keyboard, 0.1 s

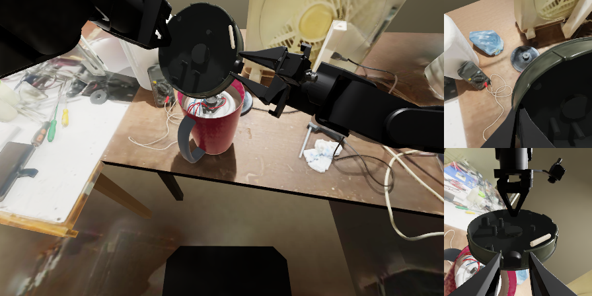R 32 209 279, -85 -1 52, 40 -64 65, 31. L -103 207 352, 32 77 56, 87 0 -50, 3. Base. Camera 534, 0 86 51, 100 0 0

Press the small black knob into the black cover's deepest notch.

R> r1 z3 L> d1 f1 x3
